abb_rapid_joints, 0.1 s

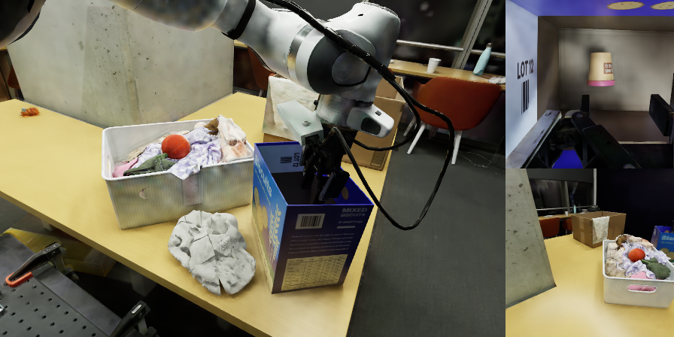R joints -20 50 -6 -64 8 107 17, 677 -289 185, -8 10 -99, 70 71 2, 62. Camera 174 -438 542, 74 43 -51, 54 -84 7
MoveAbsJ [-20.5,49.6,-6.0,-64.3,7.8,107.3,17.2], vmax, fine, tool0;
g_MoveTo 61.7;

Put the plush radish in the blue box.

MoveAbsJ [-18.5,41.7,-7.5,-67.5,6.2,105.0,18.6], vmax, fine, tool0;
g_MoveTo 62.2;
